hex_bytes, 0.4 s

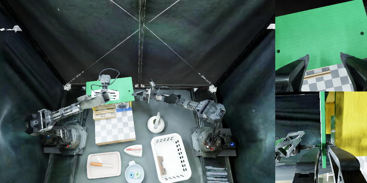R -25 1013 475, -99 1 15, 0 100 0, 7. L -172 931 445, 2 82 57, 100 0 -4, 59. Camera 1244, 0 90 44, 100 0 0

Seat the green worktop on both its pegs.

7FE7FD7FE800800800FFF800800800800800800017
